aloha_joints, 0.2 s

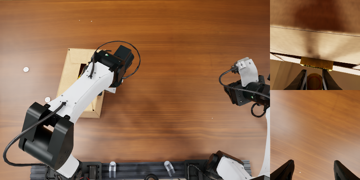R joints -25 69 55 -54 -21 -42, 269 -307 178, 46 18 -87, 35 -94 -1, 49. L joints -29 101 75 -71 -43 63, 310 208 155, 24 64 -73, -97 18 -17, 21. Camera 32 32 908, 30 -1 -95, -2 -100 0
[-0.506, 1.768, 1.301, -1.245, -0.755, 1.103, 0.22, -0.442, 1.210, 0.968, -0.936, -0.374, -0.740, 0.53]

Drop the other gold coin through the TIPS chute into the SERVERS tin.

[-0.502, 1.764, 1.307, -1.246, -0.762, 1.106, 0.10, -0.442, 1.210, 0.968, -0.936, -0.374, -0.740, 0.54]
